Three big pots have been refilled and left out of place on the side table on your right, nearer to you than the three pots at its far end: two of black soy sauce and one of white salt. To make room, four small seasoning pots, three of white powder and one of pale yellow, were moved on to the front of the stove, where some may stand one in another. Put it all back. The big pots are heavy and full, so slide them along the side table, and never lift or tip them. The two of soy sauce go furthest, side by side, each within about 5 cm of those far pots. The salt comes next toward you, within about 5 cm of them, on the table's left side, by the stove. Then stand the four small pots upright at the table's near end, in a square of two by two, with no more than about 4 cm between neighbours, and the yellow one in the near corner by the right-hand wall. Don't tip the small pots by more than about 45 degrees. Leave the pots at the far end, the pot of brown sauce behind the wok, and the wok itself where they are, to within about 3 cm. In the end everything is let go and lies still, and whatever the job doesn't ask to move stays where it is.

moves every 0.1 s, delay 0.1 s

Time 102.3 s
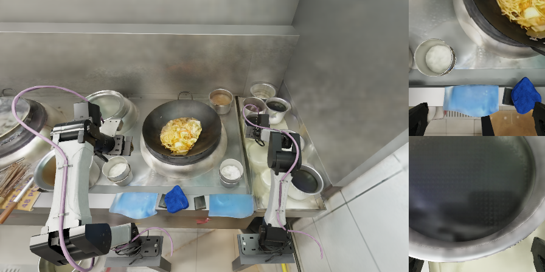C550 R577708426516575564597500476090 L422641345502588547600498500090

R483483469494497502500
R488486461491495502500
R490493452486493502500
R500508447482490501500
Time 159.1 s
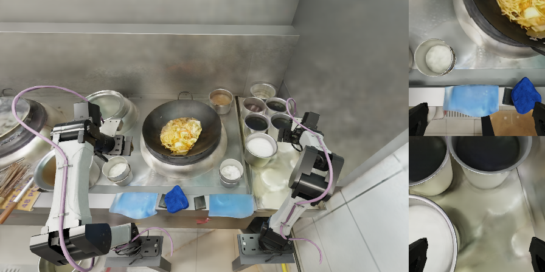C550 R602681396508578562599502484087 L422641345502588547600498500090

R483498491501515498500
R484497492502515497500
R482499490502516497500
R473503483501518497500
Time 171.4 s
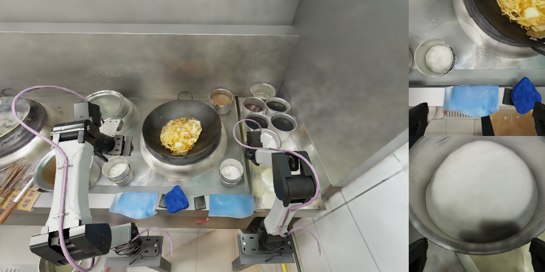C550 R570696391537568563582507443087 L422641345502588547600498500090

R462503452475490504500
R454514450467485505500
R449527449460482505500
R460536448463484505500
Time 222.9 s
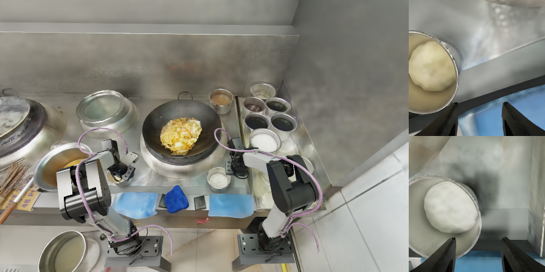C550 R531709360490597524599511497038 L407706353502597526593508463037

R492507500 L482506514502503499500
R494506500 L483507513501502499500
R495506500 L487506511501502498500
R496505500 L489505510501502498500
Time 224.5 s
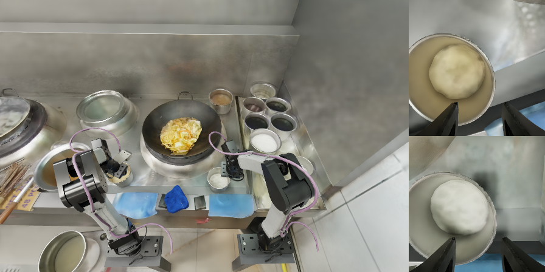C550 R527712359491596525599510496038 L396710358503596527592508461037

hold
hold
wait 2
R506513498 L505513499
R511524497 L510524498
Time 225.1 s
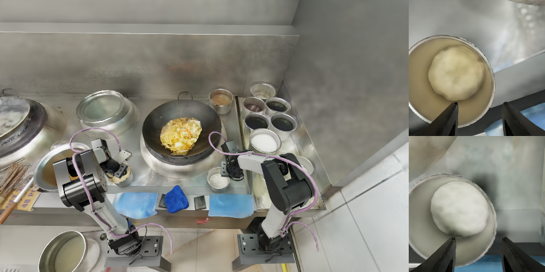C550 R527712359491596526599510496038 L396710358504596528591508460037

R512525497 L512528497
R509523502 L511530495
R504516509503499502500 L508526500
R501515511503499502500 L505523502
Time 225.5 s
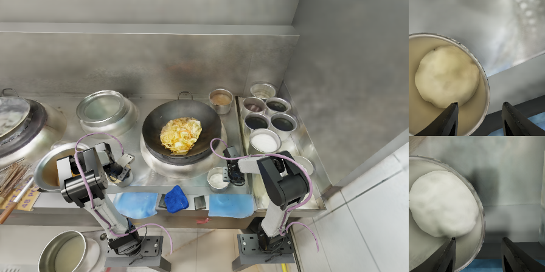C550 R530721356493597523600508495038 L398717358504596527591507460037

R501511509502499502500 L505517500
R500509507 L505515499
R500507506 L505513498
R500508505 L505515497
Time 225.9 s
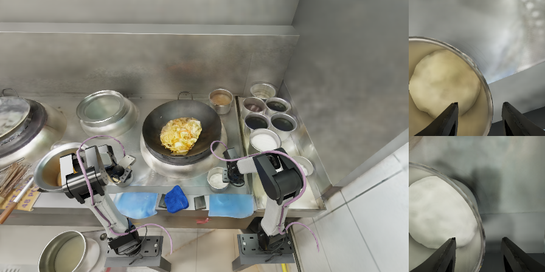C550 R530725358493597524600509495038 L398722359504596529591509460037

R500509504 L506515496
R500509504 L506515496
R501509503 L506514496
R500506503 L506513495
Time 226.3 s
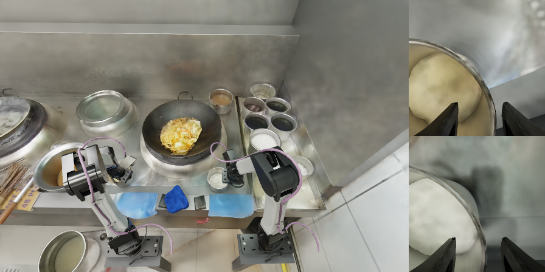C550 R530728358493597524600509495038 L398725360503596529591509460037

R501503503 L506510494
R501501503 L506507494
R501500503 L506506494
L507506493
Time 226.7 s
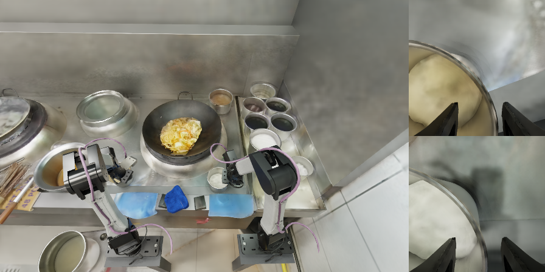C550 R530729359492597525599509495038 L398726360503596529591509460037

L506505494
L502503496
L499501498
L498501499
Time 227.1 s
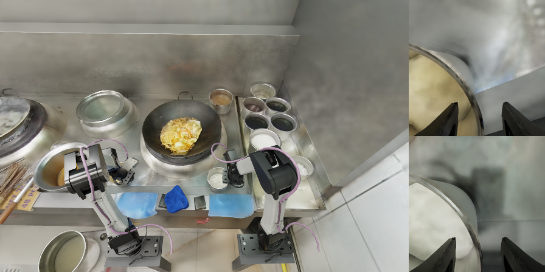C550 R530729359492597525599509496038 L400727359504596528592508460037

hold
hold
hold
R500499501500501500462 L500500499500500500463
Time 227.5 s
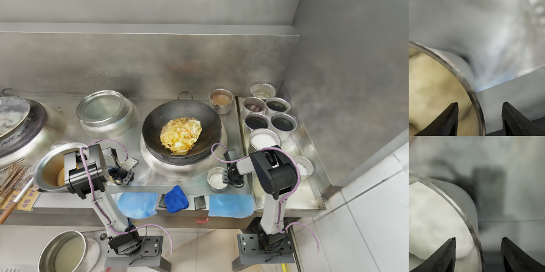C550 R530729359491597524599510496038 L399727359503596527592508461037

R500499501500500500462 L500500500500500500463
R500500501500500500484 L500500500500500500484
L502501498499500499495
L502501497499500498495
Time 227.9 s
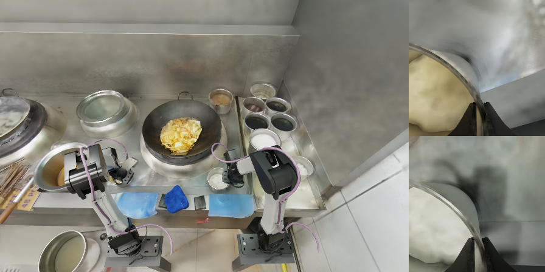C550 R530729359490596525599511496006 L399727359502596528592510461006

L502501497499501498495
R499489503501501500496 L502490499500501499495
R499478506502501500496 L501479502
R498461506 L501462503
R497445509504500502496 L500447503502501500495
R494447514507500503496 L499450507504501501495
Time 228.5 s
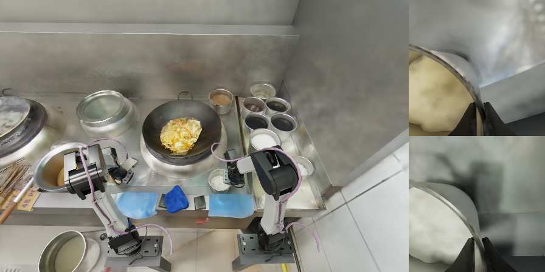C550 R532728356494598520600507495006 L400726357504597524592506461006

R491457519509500505496 L494456516508500502495
R491473517508500504496 L491465523511500503495
R493481513506500504496 L491471523511500503495
R493482513507500504496 L492473522510501504495
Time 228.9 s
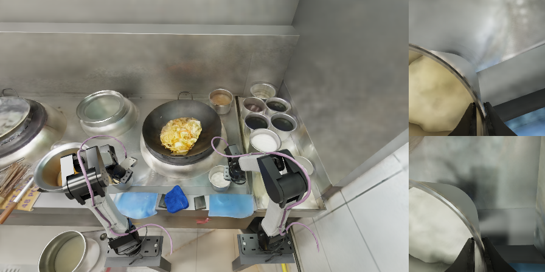C550 R532720357494598521600507496006 L401721354506598520592502460006

R492481515508500504496 L492473522511501504495
R492481516508500504496 L491474522511501504495
R492483515507500504496 L492480518509501503495
R493488512506500503496 L495489513506501502495
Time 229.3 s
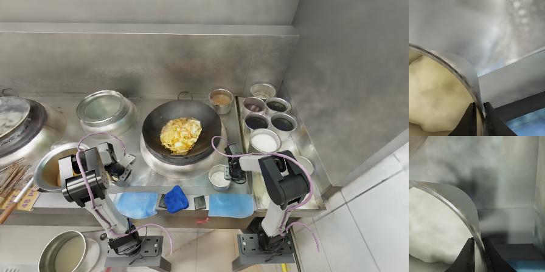C550 R531718358494597523600508496006 L400716358504597525592506461006

R495495507503500503496 L498498506
R497500502 L500502501
R498501500 L500503500
L500503499
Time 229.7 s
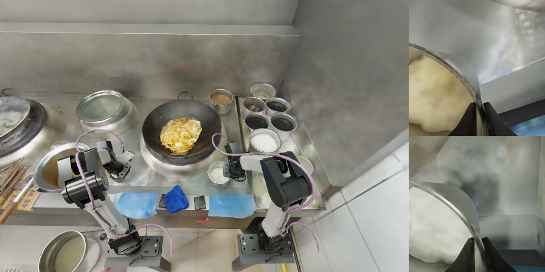C550 R530715360491596526599510496006 L399714360503596529592509461006

L500502499
L500503499
L501503498
L501503498
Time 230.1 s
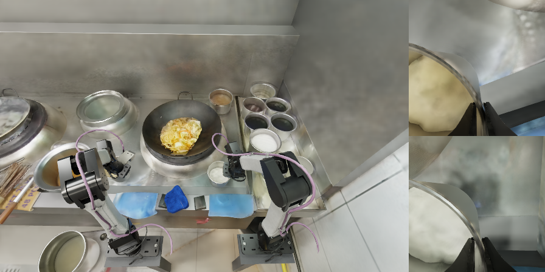C550 R530715361490596527599511497006 L399713361503595530591509460005

R501502499 L501503498
R501502499 L501503497
R501502498 L501503497
R507495500 L514495495
R513489502 L526486494
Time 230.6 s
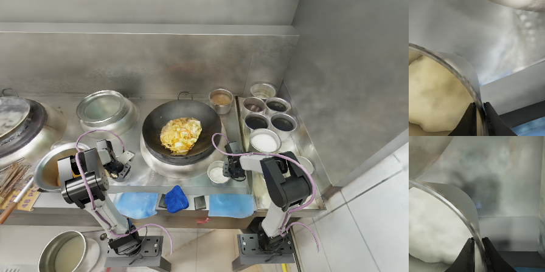C550 R529715361490596527599511496006 L399714360503595530591509460006

R519483503 L535477493
R514483502 L528477495
R512480503500498499496 L526475494500497501495
R512478504500498499496 L526478489498496501495
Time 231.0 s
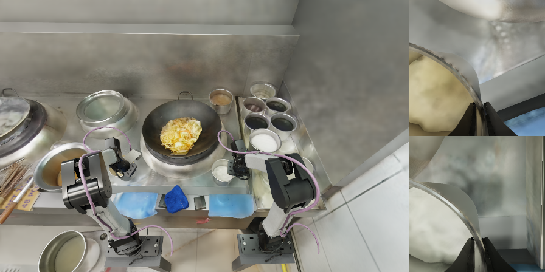C550 R535712362491596527599511493006 L409709360505595531589509456006

R516476503 L532477484496495500495
R514480502 L526482486496496500495
R514481500499499499496 L524482484497495500495
R513481498 L524482480497495500495
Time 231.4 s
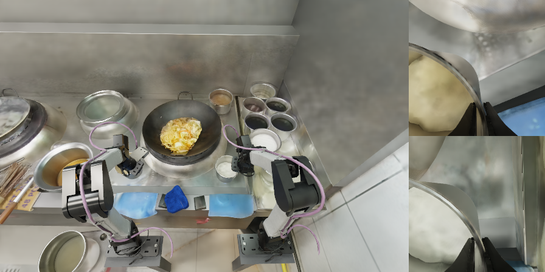C550 R540707364492596528599511491006 L419702359506595531589509455006

R517479497498499499496 L528479476496495501495
R514481498 L522483481497496501495
R513480497499500500496 L522484479497496501495
R513480494498500500496 L521485476496495502495
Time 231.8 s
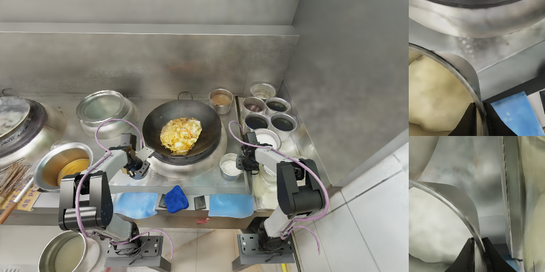C550 R545703364492596528599511489006 L429696355507595531589508455006

R517479491 L525483470496495502495
R514482493 L519486476496495502495
R513483490498499500496 L518488475497495502495
R512484487498500500496 L518490473496494503495
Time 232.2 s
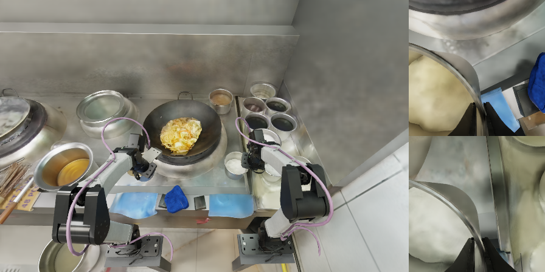C550 R551699364493596528598511486006 L439691350509595530588507453006

R515482484 L522488469496494504495
R511485486 L516489475497495503495
R511487484498500500496 L515491476497493503495
R511489481497500500496 L516493475497493504495
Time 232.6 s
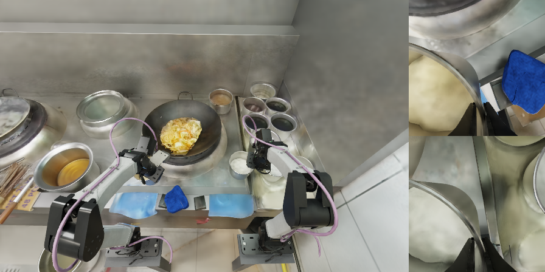C550 R556694361495596528598511483006 L448687343510595529588505452006

R514490478496500501496 L523492472497494505495
R511493480496500501496 L516493477497494504495
R510496478495499501496 L515494480498492504495
R510498476495499501496 L516494483499491505495
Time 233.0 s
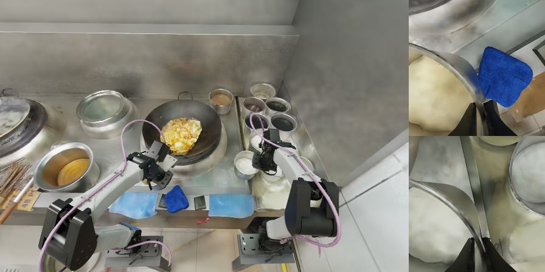C550 R561690358496595530597511480006 L458686336511596526587504450006

R513497472495499501496 L524492481500493505495
R509499475495499501496 L518492487500493504495
R509501475495498501496 L518492492501492504495
R509503475494498502496 L520494495501491505495
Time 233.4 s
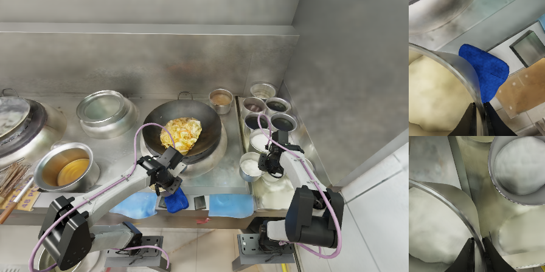C550 R566688354497595530597510477006 L468685330512596525586502450006

R513503472494499502496 L527497492501493507495
R509503476494498501496 L520497495501494506495
R508503477495497502496 L520498498501493506495
R508505476495497502496 L522498501502492506495
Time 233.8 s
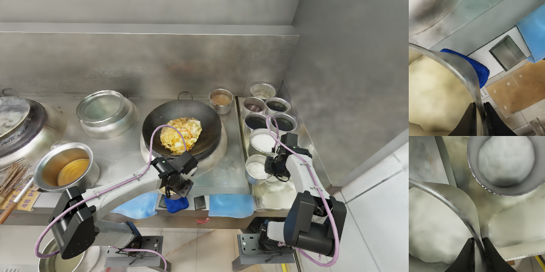C550 R572687350499596529596509474006 L479685326512597523586501449006

R513506473495499503496 L529499502502493506495
R508506477494498502496 L521499502502494506495
R507507479495497503496 L521499507503494505495
R508508480495496503496 L524500510503494506495
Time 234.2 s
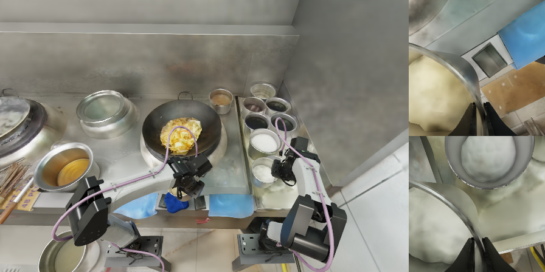C550 R579686346500596529595508471006 L490686325512597522586501450006

R512509477495497504496 L532501512504495506495
R507508480495497503496 L522500509503496506495
R505509482495496504496 L520501513503495506495
R505511482495496505496 L520501517503495506495
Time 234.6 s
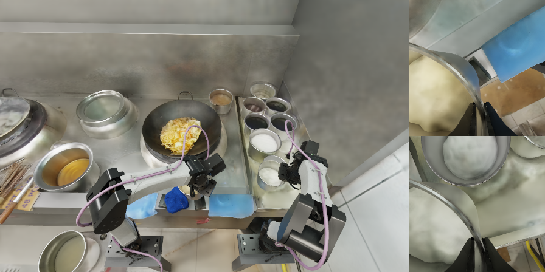C550 R586687342502596528595507469006 L502687327512597522587500450006

R510513480495497505496 L528503521503496507495
R505513483495497505496 L517503516503496507495
R504517485495496505496 L516504517503497507495
R504520486495496506496 L515505520503496508495
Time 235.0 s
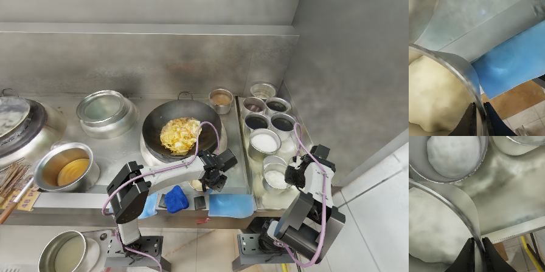C550 R592688339503596528594506468006 L512688333513597522587499451006

R509522486496497506496 L522507526503497508495
R506519488496497506496 L513507521503497508495
R504520491497496505496 L509509523503497508495
R503523492497495506496 L507510525502497509495
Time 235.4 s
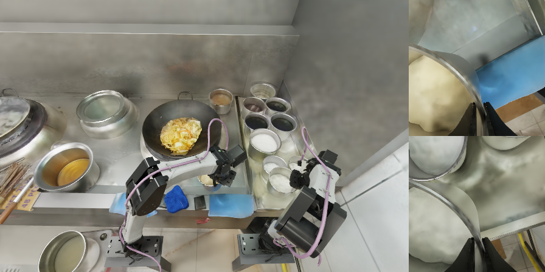C550 R598691336503596526594506466006 L522690339514596522587499451006

R505527490497496506496 L515513532503498508495
R501523491497496506496 L507511527503498508495
R498524493497496506496 L502517525502498509495
R497526495498495506496 L502521524502498509495
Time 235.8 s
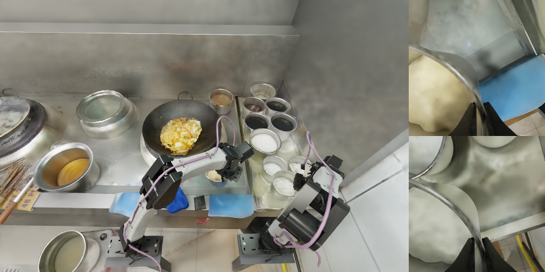C550 R602696334504596526594506466006 L530693346514596523587499451006

R499532494498496507496 L508526529502498508495
R495531494497496507496 L508536524502498508495
R491527495497496507496 L504541518502498508495
R488522497498496506496 L502544512502498508495
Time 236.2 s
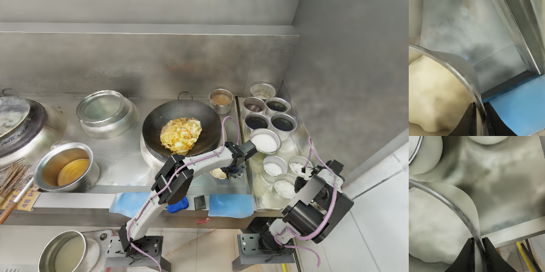C550 R605702334503597526594506467006 L536702353513597523587500451006

R487518497498497506496 L499530509502498507495
R486518496498497507496 L500527505503498505495
R485519495497497508496 L500524503504498504495
R485520495497497508496 L500526501504498504495
